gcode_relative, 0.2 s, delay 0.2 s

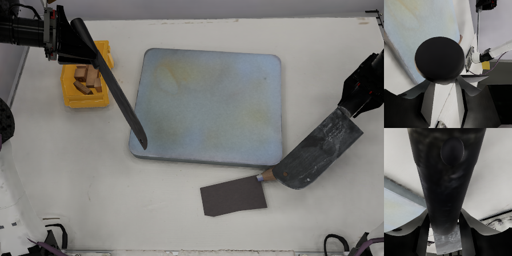R 352 -340 123, -6 6 -100, -73 -68 0, 39. L 436 256 210, 16 -92 -37, -30 -40 87, 31. Camera 1 8 736, 43 3 -90, 1 -100 -3

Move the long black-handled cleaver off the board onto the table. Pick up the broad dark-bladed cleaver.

T1 G91 G1 X6.1 Y-12.3 Z-3.1 A0.3 B-0.3 C3.9 S0.0
T2 G91 G1 X0.0 Y0.0 Z0.0 A0.0 B0.0 C0.0 S0.0
